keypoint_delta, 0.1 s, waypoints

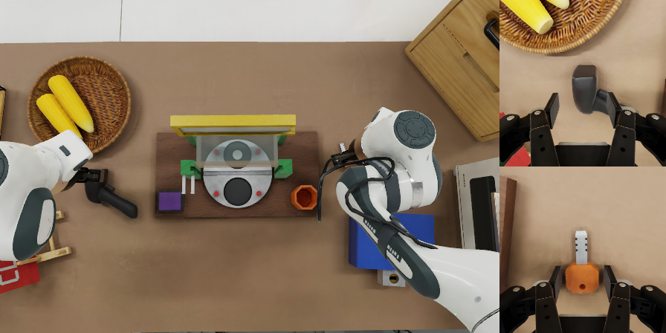R 261 872 136, -3 100 1, 97 3 25, 50. L -407 754 81, -13 99 9, 99 14 -7, 60. Camera 870, -1 99 13, 100 1 0

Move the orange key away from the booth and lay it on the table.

R500500500505500500496500498 L501504510506501494497501497
